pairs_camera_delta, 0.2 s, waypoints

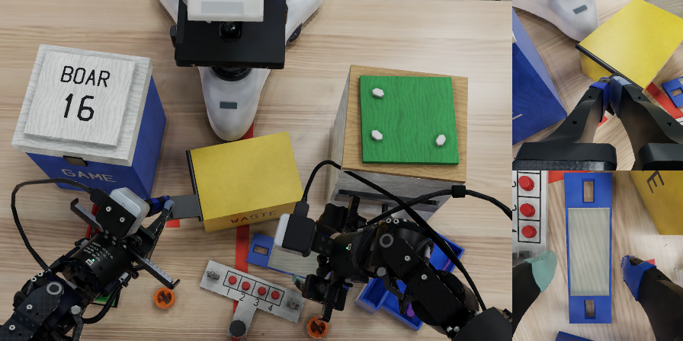R 68 123 880, -45 16 88, 28 -91 31, 56. L -115 43 822, 56 -53 63, 79 58 -20, 0. Camera 903, 0 -33 -94

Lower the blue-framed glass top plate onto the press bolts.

R: position x=+3 y=+4 z=+10 rotation rx=-0.1 ry=+0.0 rz=-0.3 grip=+1 | L: position x=+0 y=+0 z=+0 rotation rx=+0.3 ry=+0.3 rz=+0.0
